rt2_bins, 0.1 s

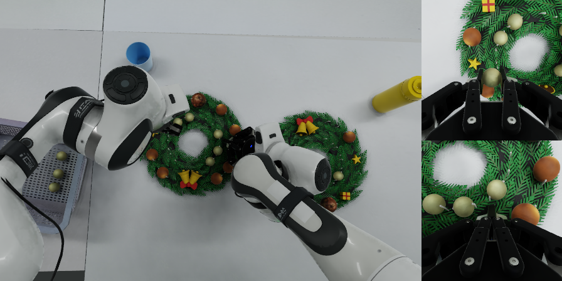R 556 -58 31, 30 54 -79, 87 -48 0, 0. L 580 133 117, -1 0 -100, -38 -92 0, 28. Camera 435 1 867, 15 -1 -99, 2 -100 1

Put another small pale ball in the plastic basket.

0 128 128 128 128 128 128 254 123 147 136 129 127 123 174
